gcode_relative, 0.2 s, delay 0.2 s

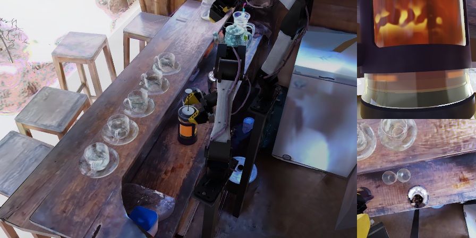R 274 -282 449, 45 1 -89, 0 -100 -1, 94. L 237 10 162, 67 56 -49, -64 77 2, 94. Camera -227 858 1080, 37 -60 -71, -85 -52 0

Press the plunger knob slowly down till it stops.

T2 G91 G1 X-4.0 Y1.4 Z20.7 A0.1 B0.1 C1.0 S94.4
